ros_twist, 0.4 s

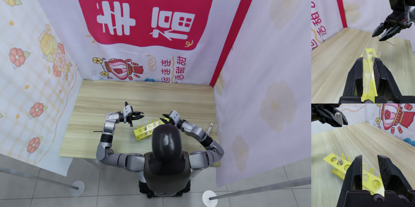R 278 3 183, 55 80 -25, 81 -58 -4, 23. L 286 118 208, 24 -93 -27, -96 -26 3, 13. Camera -178 47 1137, 50 -1 -87, -3 -100 -1

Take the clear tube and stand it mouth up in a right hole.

right_twist: {linear: {x: 0.106, y: -0.072, z: 0.105}, angular: {x: 1.09, y: 0.23, z: -0.22}}
right_gripper: {position: 0.031}
left_twist: {linear: {x: 0.020, y: 0.026, z: 0.151}, angular: {x: -0.28, y: 0.12, z: 0.10}}
left_gripper: {position: 0.000}
